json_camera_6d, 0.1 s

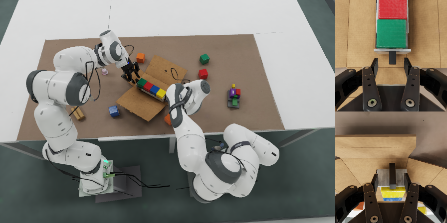R 4 -92 1219, -50 8 86, -53 76 -37, 51. L -207 -210 1276, 35 59 72, -53 77 -37, 50. Camera 1111, 1 -43 -90
{"right": {"position": [0.004, -0.092, 1.219], "rotation": [0.688, 0.643, 0.337, -0.529, 0.762, -0.374], "gripper": 0.051}, "left": {"position": [-0.207, -0.210, 1.276], "rotation": [0.774, 0.248, -0.583, -0.526, 0.765, -0.372], "gripper": 0.050}}

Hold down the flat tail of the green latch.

{"right": {"position": [0.007, -0.095, 1.210], "rotation": [0.690, 0.641, 0.337, -0.529, 0.764, -0.370], "gripper": 0.050}, "left": {"position": [-0.208, -0.215, 1.267], "rotation": [0.774, 0.251, -0.582, -0.526, 0.767, -0.368], "gripper": 0.050}}
